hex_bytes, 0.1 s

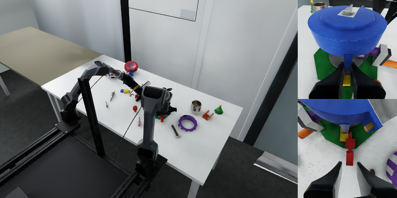R 91 886 908, -1 97 24, 100 0 5, 26. L 21 899 1073, 73 49 -48, -55 -1 -84, 12. Camera 948, 0 63 77, 100 -1 0

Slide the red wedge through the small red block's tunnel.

800800800800800800BC180E80380183A8067E7FFF
